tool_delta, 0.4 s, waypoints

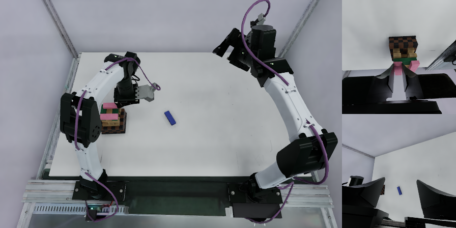R 201 618 598, -27 46 85, 85 53 -2, 92. L -219 814 501, -3 100 -3, 6 -3 -100, 23. Camera 945, 0 87 49, 100 1 0

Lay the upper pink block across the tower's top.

R500500500500500500500 L493495492505502503484
